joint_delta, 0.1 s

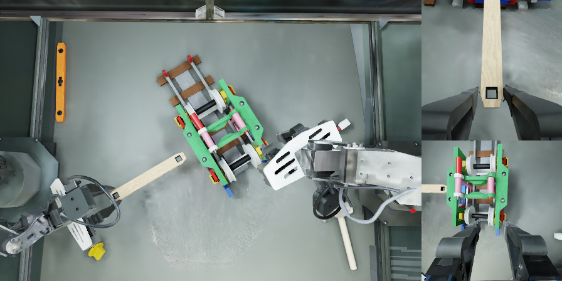R joints -5 -15 24 -13 62 -122, 72 -123 204, 21 30 -93, 55 -82 -14, 33. L joints -43 -20 65 -117 -50 59, -38 214 80, 33 -63 -71, -85 -52 6, 25. Camera -4 0 845, 13 -1 -99, 1 -100 1

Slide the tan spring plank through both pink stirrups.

R500500500500500500501 L516545480510500504475
